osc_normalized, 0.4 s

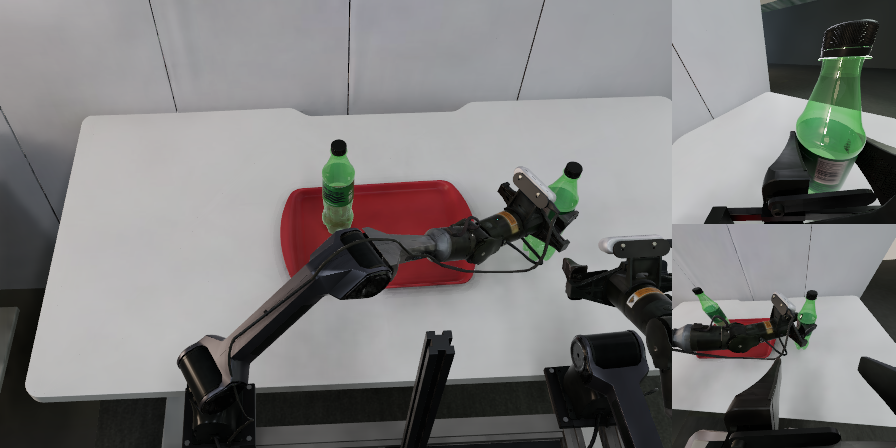R 112 -305 275, 85 6 -53, 4 -100 -5, 97. L 320 -324 155, 47 -86 -21, -87 -48 1, 60. Camera -469 153 1216, 59 -5 -81, -7 -100 0

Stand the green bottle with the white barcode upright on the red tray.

[0.000, 0.000, 0.000, 0.000, 0.000, 0.000, -0.95, 0.284, 0.652, 0.163, -0.014, -0.017, 0.412, 0.08]
